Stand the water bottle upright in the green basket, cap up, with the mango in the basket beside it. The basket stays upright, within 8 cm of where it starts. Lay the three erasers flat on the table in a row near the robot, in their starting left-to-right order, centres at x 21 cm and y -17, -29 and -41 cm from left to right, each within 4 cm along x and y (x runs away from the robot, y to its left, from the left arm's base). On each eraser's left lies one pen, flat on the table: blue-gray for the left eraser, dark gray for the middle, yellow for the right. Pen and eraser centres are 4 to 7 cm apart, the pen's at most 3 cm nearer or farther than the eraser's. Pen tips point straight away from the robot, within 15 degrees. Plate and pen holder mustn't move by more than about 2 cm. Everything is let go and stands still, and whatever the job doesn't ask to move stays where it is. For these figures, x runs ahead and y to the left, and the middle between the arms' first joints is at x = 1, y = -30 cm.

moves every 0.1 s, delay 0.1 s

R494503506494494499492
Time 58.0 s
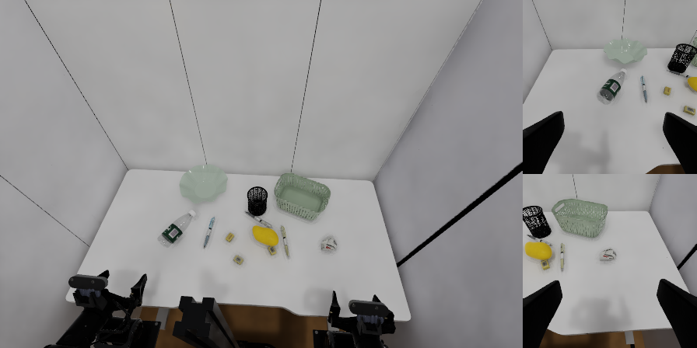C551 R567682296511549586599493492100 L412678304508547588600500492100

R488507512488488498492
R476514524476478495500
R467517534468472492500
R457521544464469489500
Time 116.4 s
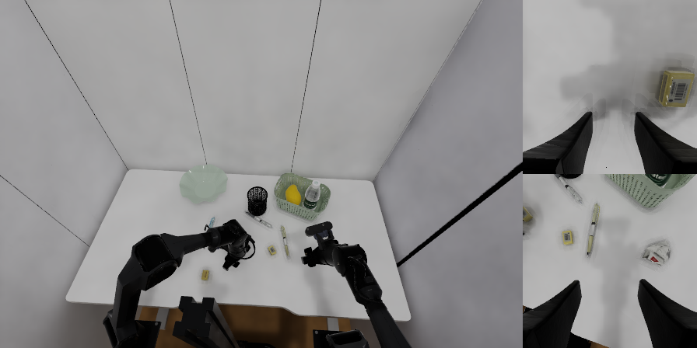C551 R548699333488589544594496533059 L483738338498600501554500584041

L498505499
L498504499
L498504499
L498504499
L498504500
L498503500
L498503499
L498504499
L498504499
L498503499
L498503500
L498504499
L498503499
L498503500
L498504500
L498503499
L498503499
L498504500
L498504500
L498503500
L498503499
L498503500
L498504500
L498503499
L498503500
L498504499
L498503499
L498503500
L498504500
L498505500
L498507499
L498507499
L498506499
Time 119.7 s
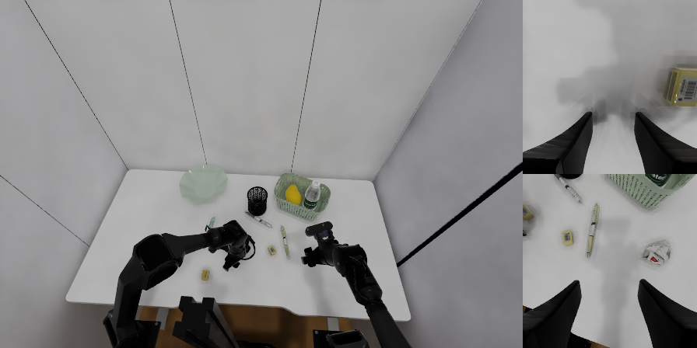C551 R548699333488589544594496533059 L483739338499600501554500584041

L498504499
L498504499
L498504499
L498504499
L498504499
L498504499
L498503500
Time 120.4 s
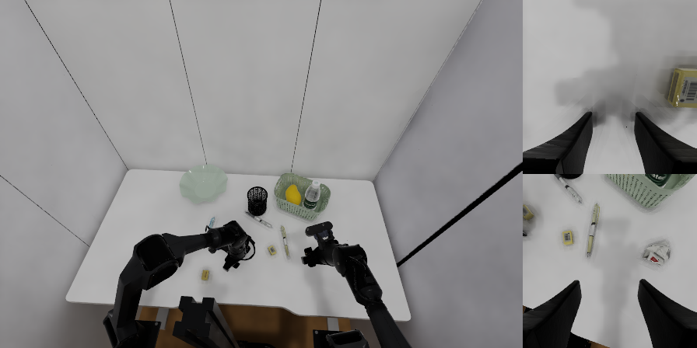C551 R548699333488589544594496533059 L483740338499600501554500584041

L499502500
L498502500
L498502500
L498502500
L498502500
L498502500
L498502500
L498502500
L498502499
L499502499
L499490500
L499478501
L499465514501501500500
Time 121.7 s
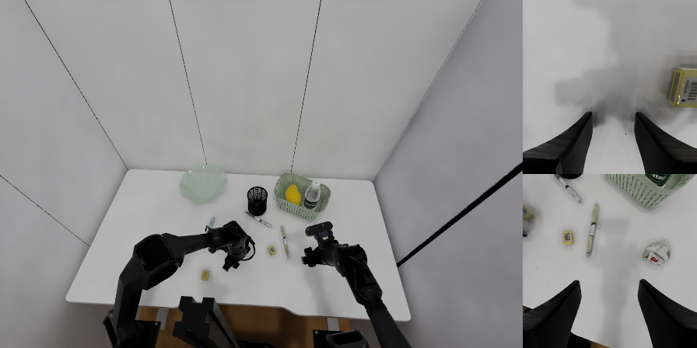C551 R548699333488589544594496533059 L482740338498600501555500584041

L500452529
L501454542503502497500
L500461546504503497500
L499474537503503498500
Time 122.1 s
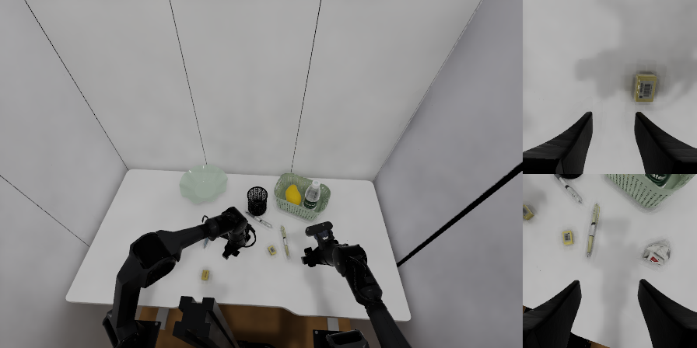C551 R548699333488589544594496533060 L483728347499600502555499583041

L499484528502503499500
L500490515
L501492507
L501493502
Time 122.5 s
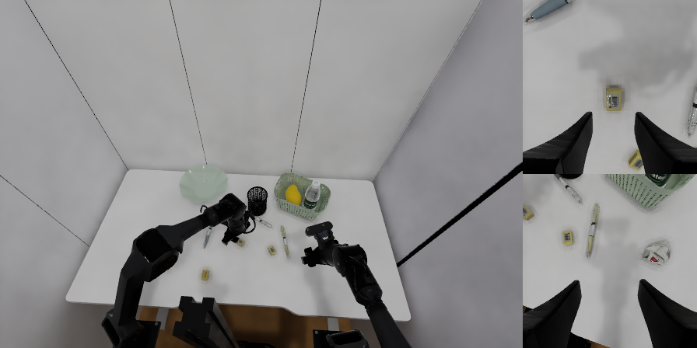C551 R548699333488589544594496533060 L482725356501600504558497582041

L501493502
L502493502
L502493502
L501493502
L502493502
L502493502
L501493502
L501493502
L502493502
L502493502
L502502502500499500500
L502511502499499501500
L503521502499499501500
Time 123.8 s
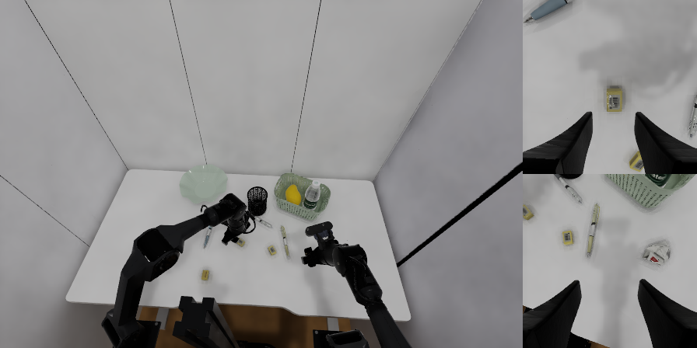C551 R548699333488589544594496533060 L482726355500600503558498582041

L504527502499499501500
L504526503
L503523502
L503516502
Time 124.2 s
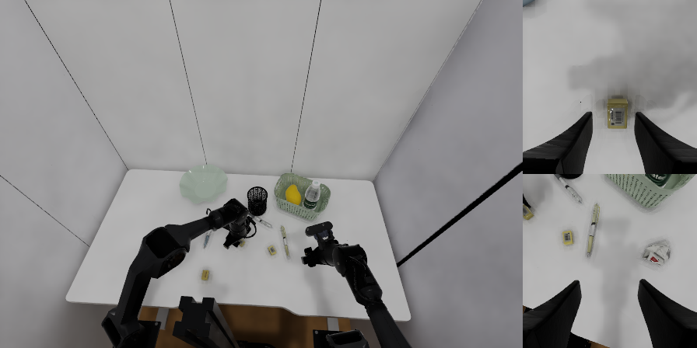C551 R548699333488589544594496533060 L482735355498600500558501581041

L503510502
L502504502
L502499502
L501499502
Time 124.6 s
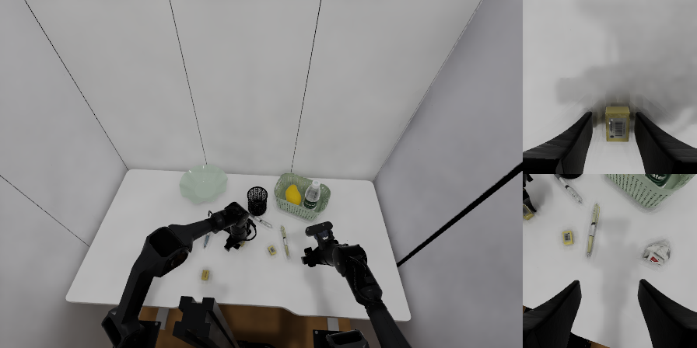C551 R548699333488589544594496533060 L483740355498600501558501582041

hold
L501499501
L501499501
L501499502
L501499501
L501499501
L501499501
L501499502
L501499501
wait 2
L501499501500499500495
L501499501500499500495
L500499501500499500490
L500499501500500500490
L500499500500500500490
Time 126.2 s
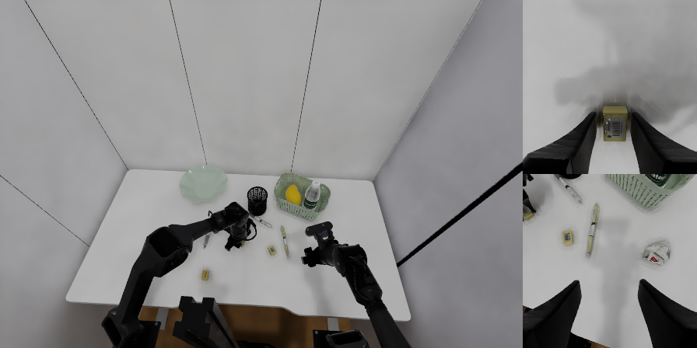C551 R548699333488589544594496533060 L483740356499600501557500582031

L500499500500500500490
L500499500500500500490
L500499500500500500490
L500499500500500500495
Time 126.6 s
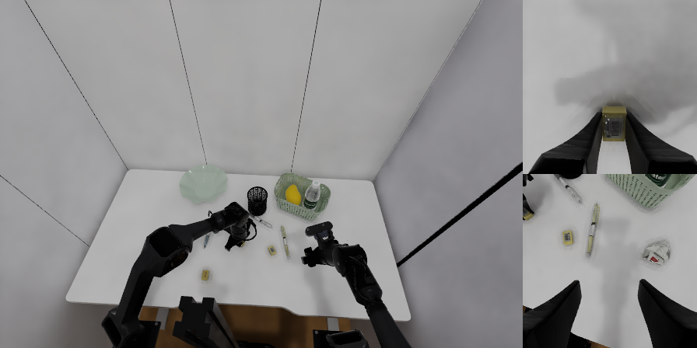C551 R548699333488589544594496533060 L483740356499600501557500582021

L500499500500500500495
L500489498500500500495
L499479497500500500505
L499468489
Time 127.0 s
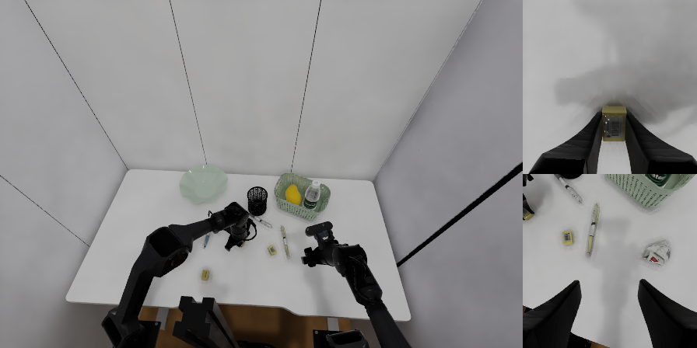C551 R548699333488589544594496533060 L483739356498600501557500582021

L500460483
L502465481
L503473482
L502484488
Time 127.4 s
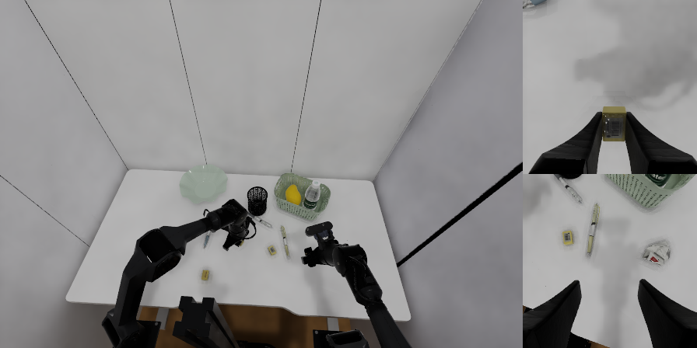C551 R548699333488589544594496533060 L483729352499600501557499582021

L501490493
L500493496
L500494497
L501495498
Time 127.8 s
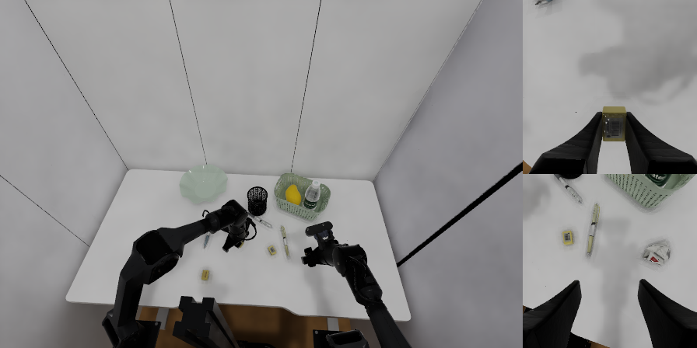C551 R548699333488589544594496533060 L483727350499600501557500582021

L501496499
L501496499
L501496499
L501496499
L501496499
L501496499
L501497500
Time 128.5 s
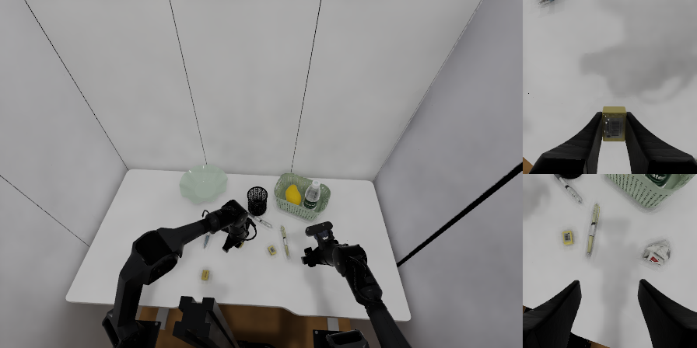C551 R548699333488589544594496533060 L483727349498600501557500582021

L500498501
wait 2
L501500493500509500500
L501501484500518501500
L502503469500535501500
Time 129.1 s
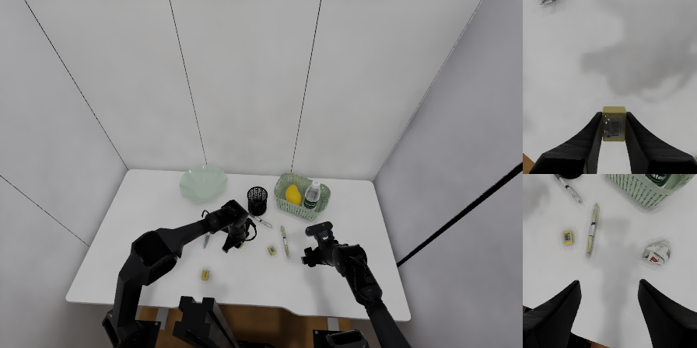C551 R548699333488589544594496533060 L483726348498600501560501580021

L504504459501546501500
L505506456501552500500
L506507457502552499500
L505514464502547499500
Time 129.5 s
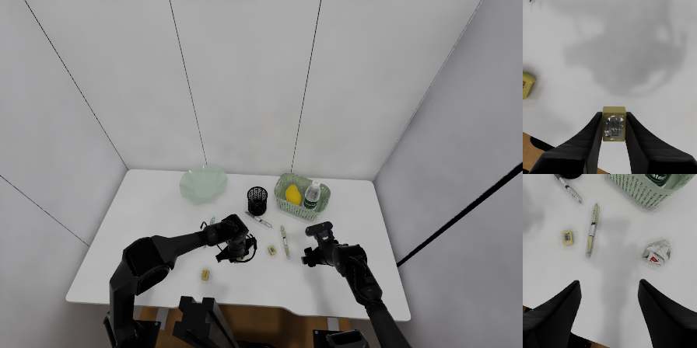C551 R548699333488589544594496533060 L483727333497600499590503543021

L504520469502542499500
L504527481502530498500
L503530491502519498500
L503526499502509498500
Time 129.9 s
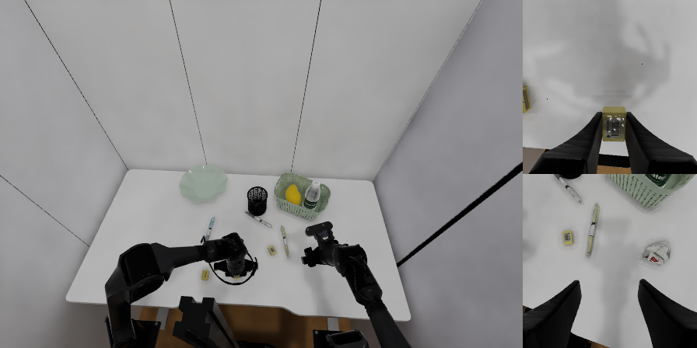C551 R548699333488589544594496533060 L483732323498600500600502504021

L502524501502504499500
L501516502502503500500
L501510502
L500506502
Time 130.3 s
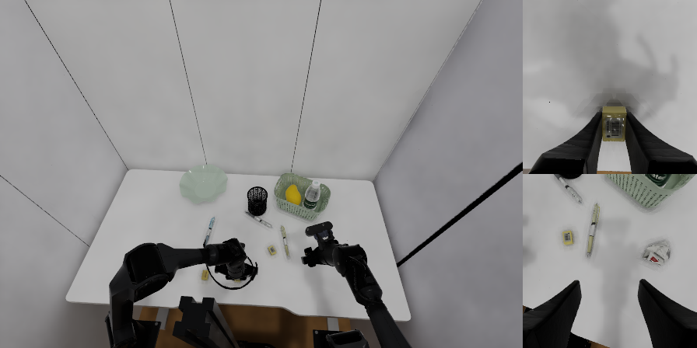C551 R548699333488589544594496533060 L484738322500600501600500497021

L500506501
L500506501
L500505501
L500505501
L500505501
L500505502
L500505502
L500505502
L500505502
L500505502
L500504501
L500503501
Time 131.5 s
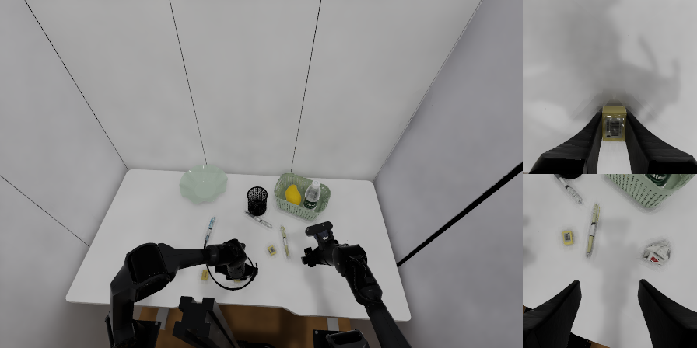C551 R548699333488589544594496533060 L484739322500600502600500496021

hold
hold
hold
hold
L499501500499500500516
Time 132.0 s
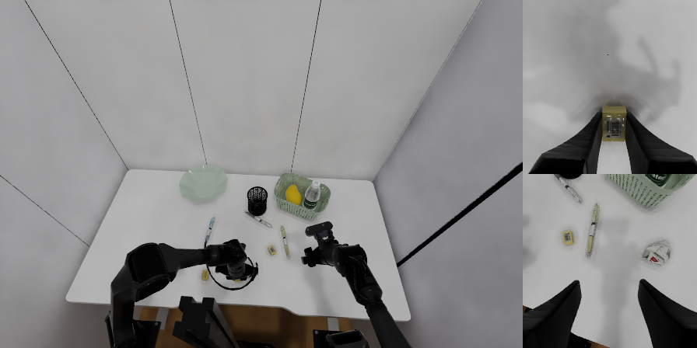C551 R548699333488589544594496533060 L484740323500600502600500496021

L499501500499500500516
L500500500500500500509
hold
hold
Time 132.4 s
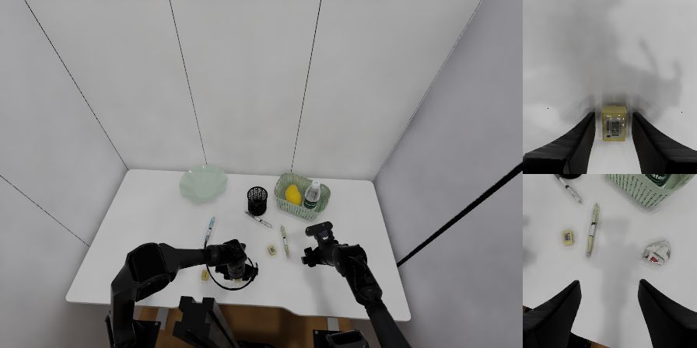C551 R548699333488589544594496533060 L484740323500600502600500495036

hold
L499489500
L499479500
L492468508499500500500
L486459516
L472463532497502500500
L460471543496503499500
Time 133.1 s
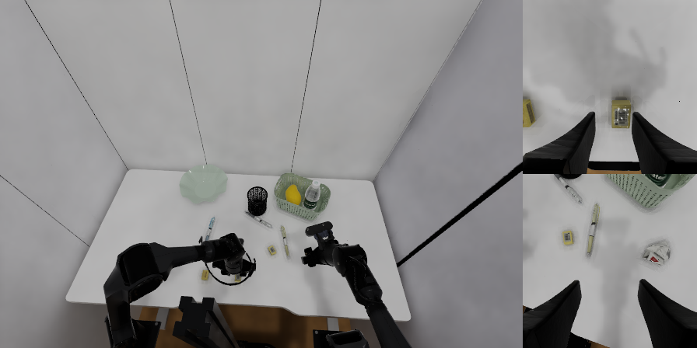C551 R548699333488589544594496533060 L481732326499600502600501494036

L452480549495504498500
L450485550495504497500
L453486549496504495500
L455488548496505494500
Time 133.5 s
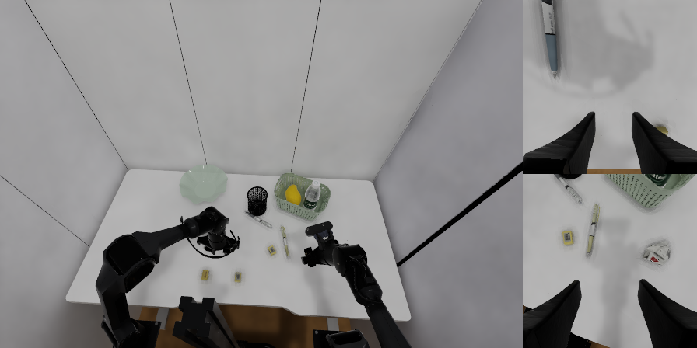C551 R548699333488589544594496533060 L465726343499600497600500491036

L462491541497505494500
L468493534498505494500
L477494525499504495500
L485494518499503496500
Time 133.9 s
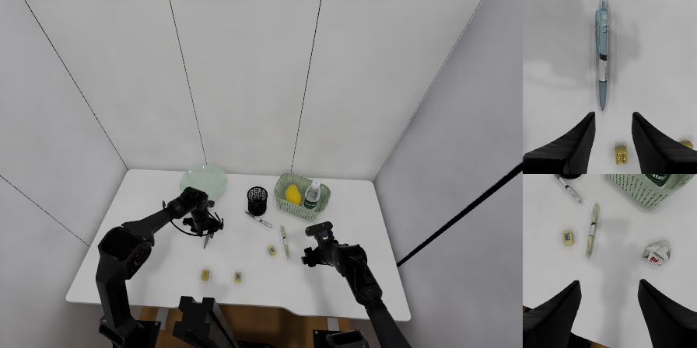C551 R548699333488589544594496533060 L452724357504600494599495486036

L493495510499502497500
L499495504
L502496501
L502496501
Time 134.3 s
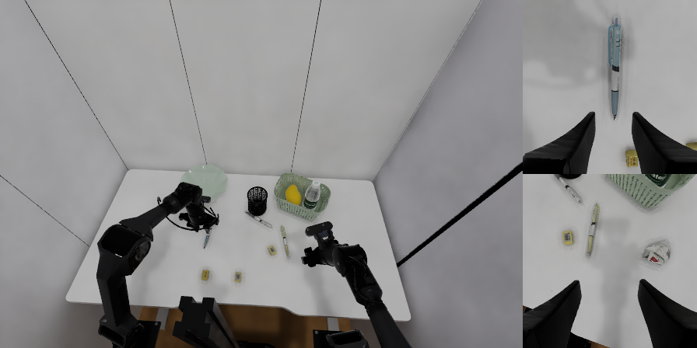C551 R548699333488589544594496533060 L449724361506600494598493484036

L502496501
L502496501
L503496501
L503496501
L503496501
L502496501
L502496501
L502497501
L502497501
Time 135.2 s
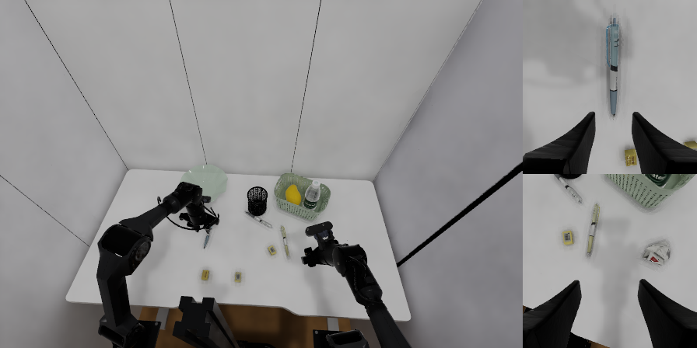C551 R548699333488589544594496533060 L449724361506600493598493484036

L502497501
L501498500
L501498500
L501498500
L501498500
L501498500
L501498500
L501498500
L501498501
L500498501
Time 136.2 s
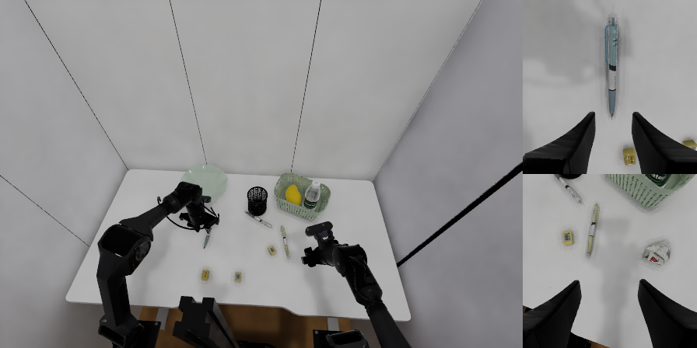C551 R548699333488589544594496533060 L449724360507599493598492484036

hold
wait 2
L501508500498501501500
L501518499496501501500
L502528497493502502500
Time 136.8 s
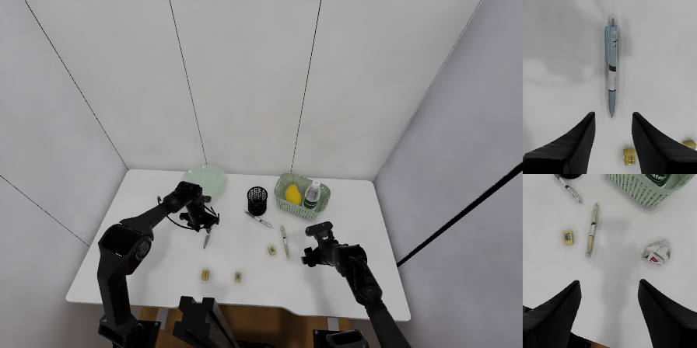C551 R548699333488589544594496533060 L449724361507599492598492484036

L502534496492502502500
L502531497494502502500
L502527498495501501500
L502520500
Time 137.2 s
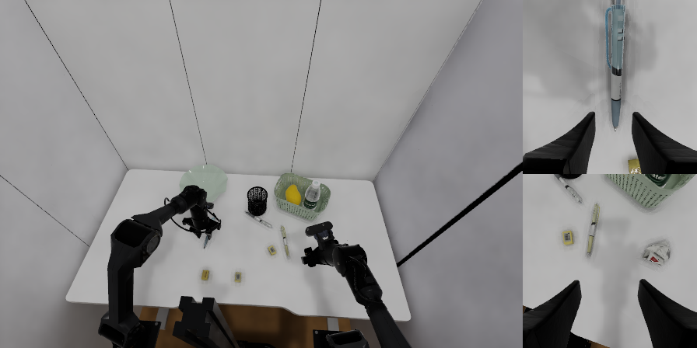C551 R548699333488589544594496533060 L449735359503598482598493483036

L503515502499501500500
L503508502
L502504502
L502502502
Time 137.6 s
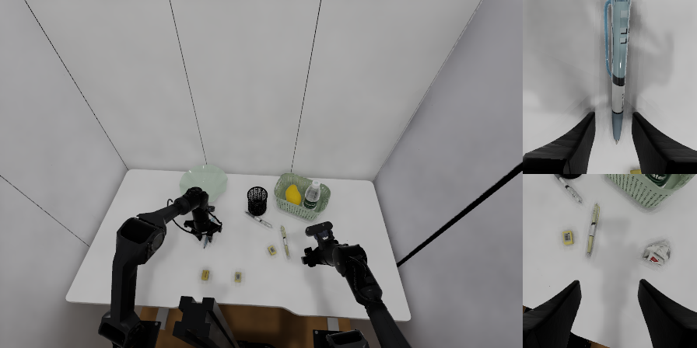C551 R548699333488589544594496533060 L449739359503598480598493483036

L502502502
L502502502
L502502501
L501502501
L501502501
L501502501
L501502501
L501502501
L501502500
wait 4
L501501500500500500495
L501501500500500500495
L501501500500500500490
L501501499500500500490
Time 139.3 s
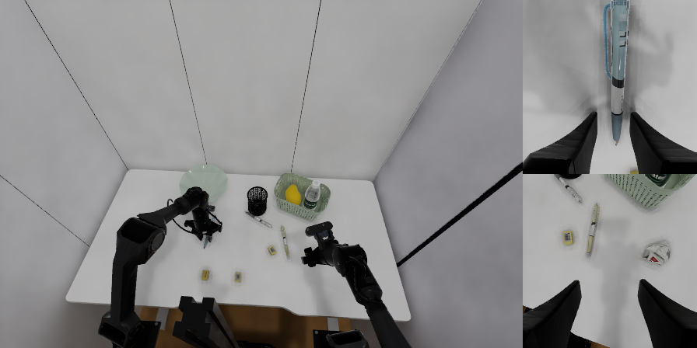C551 R548699333488589544594496533060 L449739359503598480598493482030

L501501499500500500490
L500501499500500500490
L500501498499500500490
L500501498499500501492
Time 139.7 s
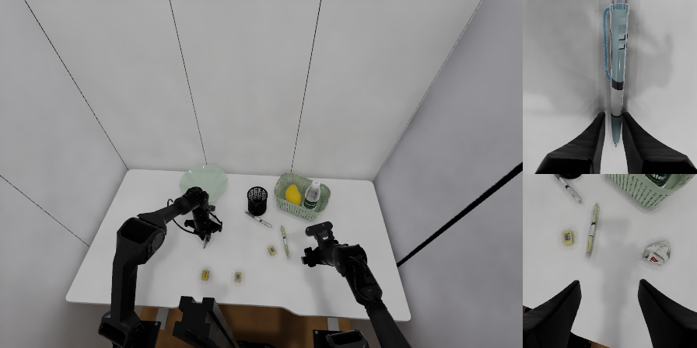C551 R548699333488589544594496533060 L449739359503598481598493482015

L500500498499500501493
L500500498499500500495
L500500498499500500495
L500500498499500501495
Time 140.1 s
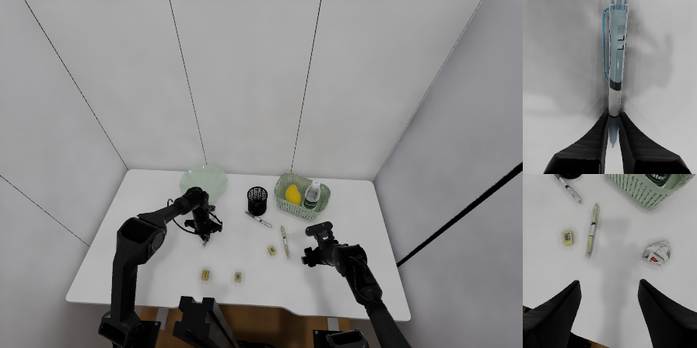C551 R548699333488589544594496533060 L449739359503598481598493482010

L500500497499500501505
L499490497501500500500
L498480496502500499500
L496469489503499499500
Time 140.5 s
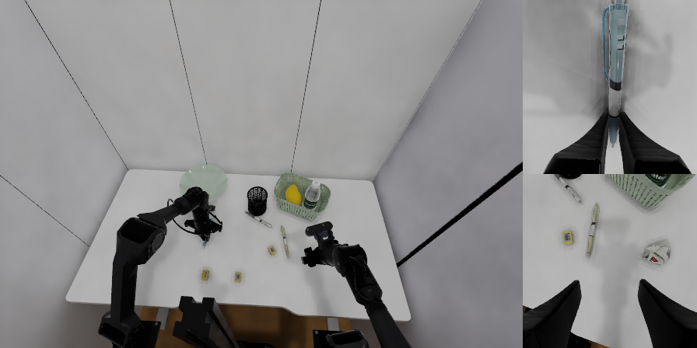C551 R548699333488589544594496533060 L449739359504598482598493482010

L494460484504499499500
L493465482
L494473482501499500500
L495484486
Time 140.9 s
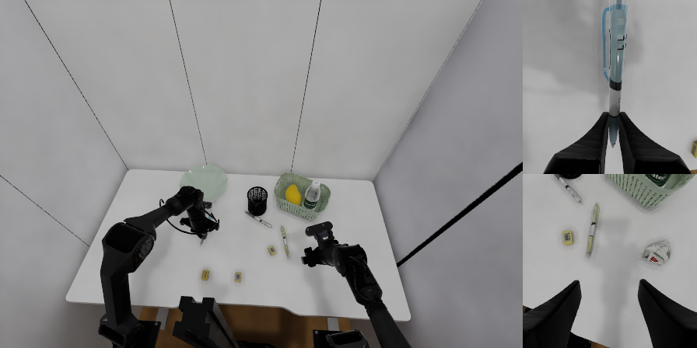C551 R548698333488589544594496533060 L449729357506599487598492482010

L497491490
L497494493
L497495494
L497495494
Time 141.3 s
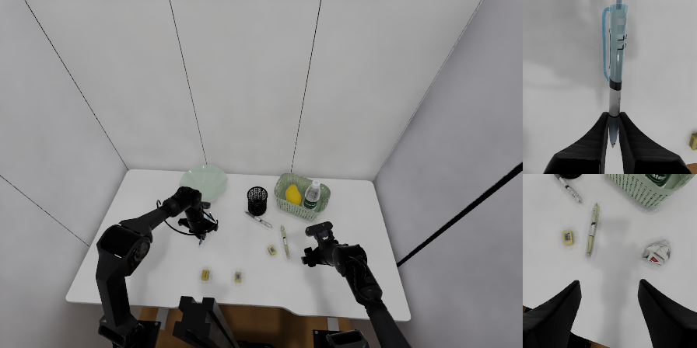C551 R548698333488589544594496533060 L448727355506599488598492482010

L498495494
L498495494
L497495494
L497495494
L498494495
L498494495
L498494495
L498494495
L497495493500508501500
L496495490502516501500
L495497487504531502500
L493498486506543502500
L492499487507552503500
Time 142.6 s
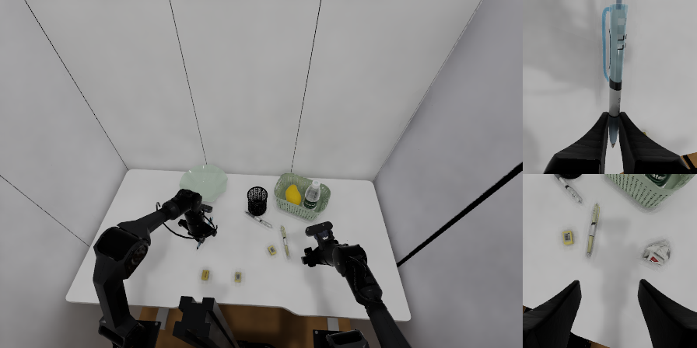C551 R548698333488589544594496533060 L448726351504599487592492462010

L492499487507556503500
L492499487507557503500
L493499487506558504500
L493499488505558505500
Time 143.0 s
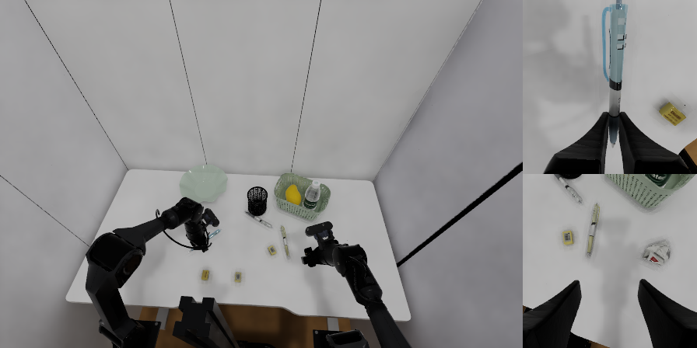C551 R548698333488589544594496533060 L446727346497600494553496415010

L493500488504558505500
L492500488503558506500
L492500488503558506500
L493500488503557507500
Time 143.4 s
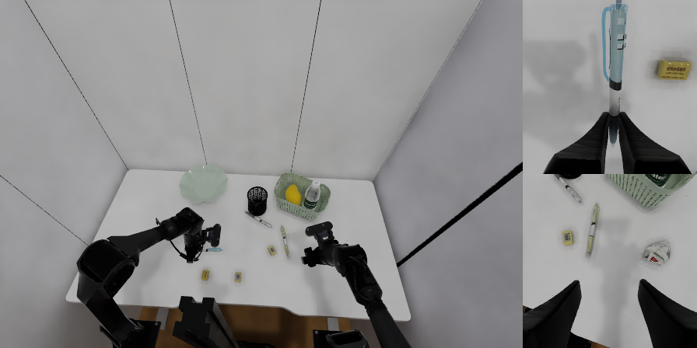C551 R548698333488589544594496533060 L444727341491600501491500400010

L493501489502557508500
L494503489502557509500
L494504489501557509500
L494506490501554509500
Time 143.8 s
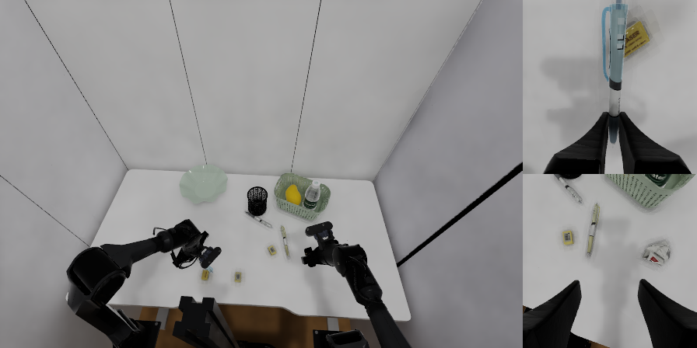C551 R548698333488589544594496533060 L442728336488599509433498426010

L494507491501551509500
L494510493501545509500
L495511494500540508500
L496516497500531507500
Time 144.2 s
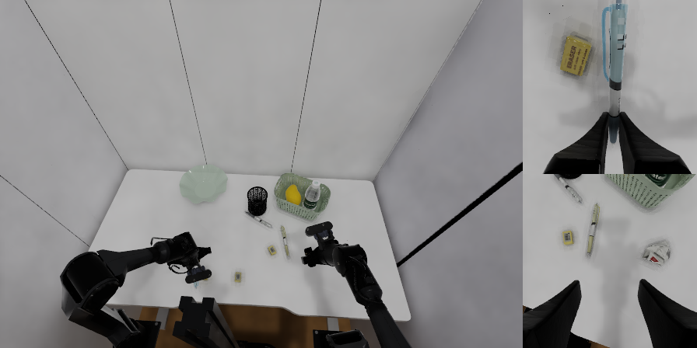C551 R548698333488589544594496533060 L441731332487598516404491472010

L496520499500524505500
L496520500500515503500
L497518500499510503500
L496511501499505502500
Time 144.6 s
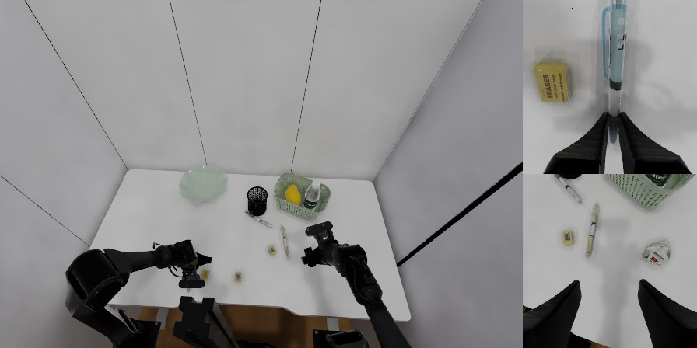C551 R548698333488589544594496533060 L441737332488597519401489496010

L495506500499502502500
L495503500
L495502499
L495502499
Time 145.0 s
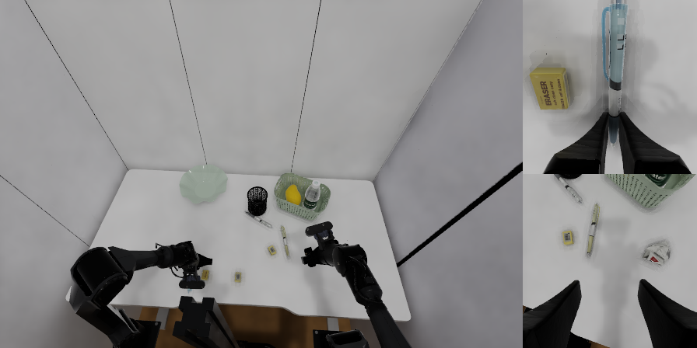C551 R548698333488589544594496533060 L441739332489597519401489499010

L495502499
L494502499
L494502499
L495502499
L495502499
L494502499
L494502499
L495502499
R491507505495497498492 L495502499499501502515
R481514509489495497492 L495502499499501502515
R464528516481492494486 L496490499500498501509
R454539521475491492489 L497479498501494500500
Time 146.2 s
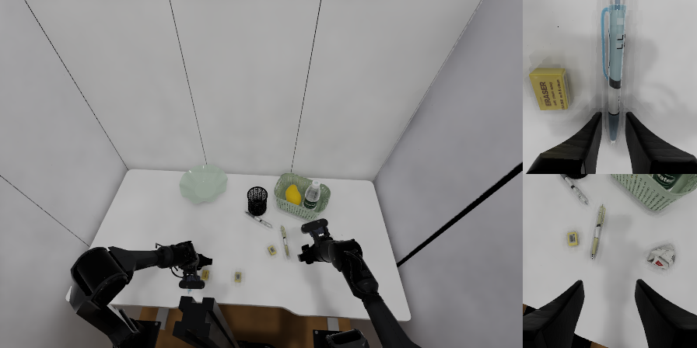C551 R543700335487591539593497537051 L441738332488597519401488500023

R447546523475491489494 L492466499502480495500
R445547524477492488500 L489457501503467490500
R451541521483495489500 L484458503503455486500
R459537518487497490500 L479463503502448483500
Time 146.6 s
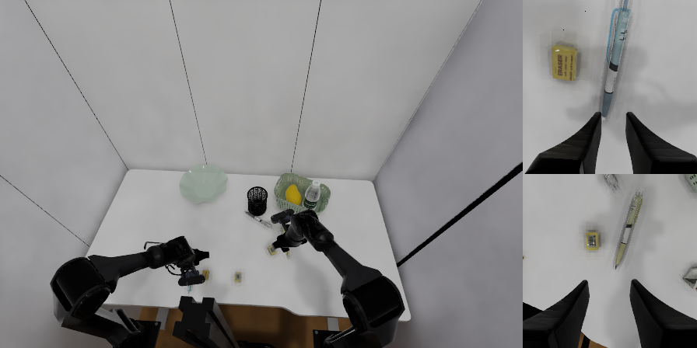C551 R525715344493599512588500547043 L439728332491598520403496478024

R471528512491498492500 L476469504502446482500
R480521508494499494500 L475472504502445481500
R491513503496500495500 L475474505503445481500
R498508500498500497500 L475475505503445480500
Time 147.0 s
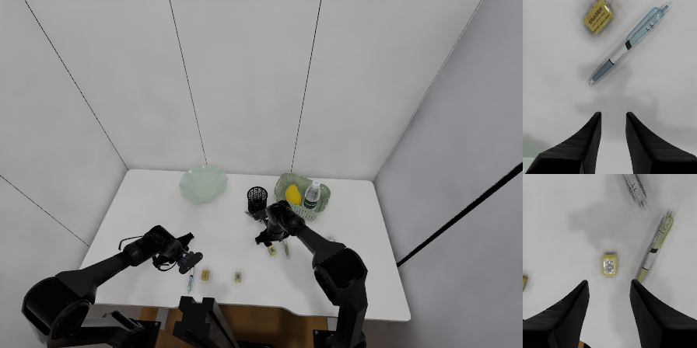C551 R515723350499600503587499549043 L432718334499598520434514427024

R502505499498500497500 L475476506503445480500
R503504498 L475476506503445480500
R503504498 L475475507503445479500
R503504498 L475475507503445478500
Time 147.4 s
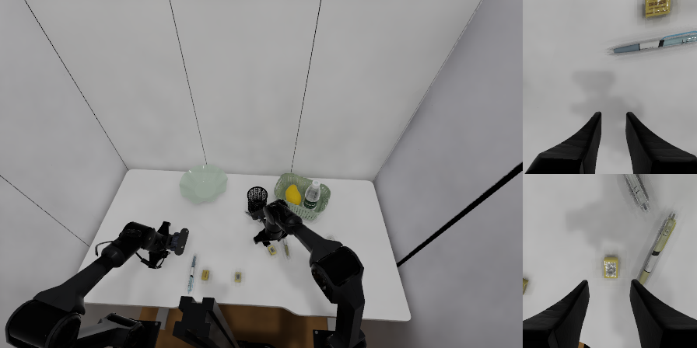C551 R514724350500600502587498549043 L425712337506597524485525404024

R503504498 L475474507503446477500
R503504498 L475474507504447477500
R502505498 L476474507504448477500
R502505498 L476474507504449477500
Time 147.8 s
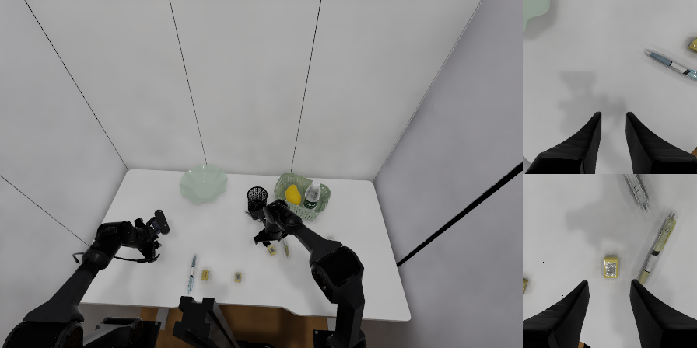C551 R514723350501600502587498549043 L415704339512593534555522419024

R503504498 L479476506504456479500
R503504498 L481478505504462481500
R503504498 L486483504503472485500
R503504498 L490486503503479489500
